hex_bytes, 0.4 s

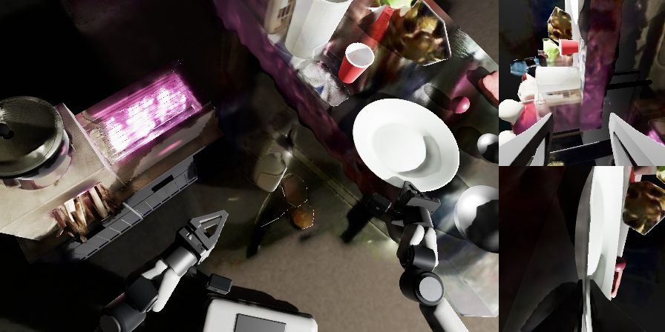R 458 732 213, 20 44 88, 9 -90 43, 6. L -4 658 110, 67 24 70, -17 97 -17, 47. Base. Camera 1212, 8 94 33, 100 -9 0

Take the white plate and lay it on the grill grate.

81D8527975F8828804FFF800800800800800800792800800800
